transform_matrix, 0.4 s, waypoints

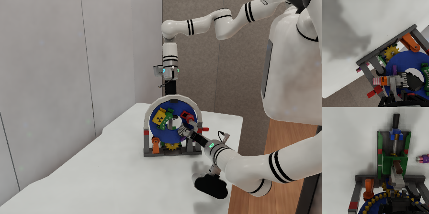R 378 -77 133, -17 41 -90, -91 -41 -2, 34. L 253 26 121, 51 -84 -21, 78 35 51, 20. Camera 117 763 515, 32 -88 -37, -94 -34 0
right matrix: 0.379 -0.910 -0.170 0.378 -0.815 -0.415 0.405 -0.077 -0.439 -0.015 -0.898 0.133; gripper: 0.034
left matrix: 0.359 0.785 0.505 0.253 0.423 0.346 -0.838 0.026 -0.832 0.514 -0.208 0.121; gripper: 0.020

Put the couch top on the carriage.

right matrix: 0.378 -0.912 -0.160 0.382 -0.823 -0.411 0.393 -0.084 -0.424 -0.017 -0.906 0.130; gripper: 0.000
left matrix: 0.352 0.788 0.506 0.253 0.426 0.347 -0.836 0.026 -0.834 0.509 -0.214 0.121; gripper: 0.019
